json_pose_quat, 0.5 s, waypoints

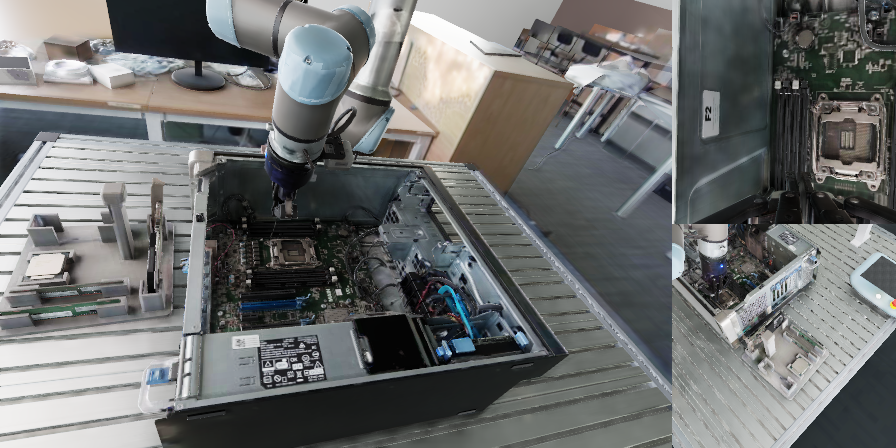R 297 -79 101, -29 0 -96, 96 1 -29, 5. Camera 774 -177 505, -70 31 -64, 22 95 22
{"arm": {"position": [0.297, -0.079, 0.101], "rotation": [0.106, -0.697, -0.702, 0.102], "gripper": 0.005}}

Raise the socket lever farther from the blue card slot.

{"arm": {"position": [0.297, -0.096, 0.101], "rotation": [0.105, -0.697, -0.701, 0.104], "gripper": 0.000}}
